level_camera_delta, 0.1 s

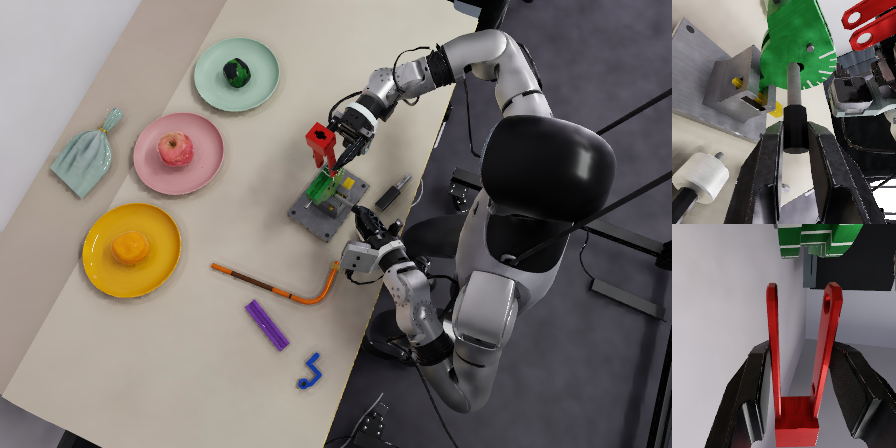R -15 774 355, -61 6 -79, 79 -3 -61, 35. L 48 856 284, -46 26 85, 30 -85 43, 15. Camera 972, 0 96 30, 100 0 0

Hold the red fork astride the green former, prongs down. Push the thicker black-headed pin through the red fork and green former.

R503502496501494504465 L508503509505501496485
